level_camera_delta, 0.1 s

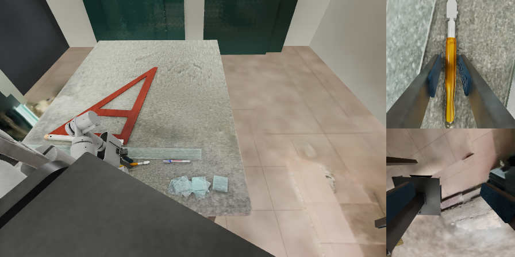R 562 557 114, -1 100 4, 89 3 -46, 94. L -313 796 468, 40 91 8, 19 1 -98, 23. Base. Head 29 48. Camera 814, 0 75 66, 100 0 0

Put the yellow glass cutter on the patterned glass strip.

R500500500 L500500500500500500477 B500500500
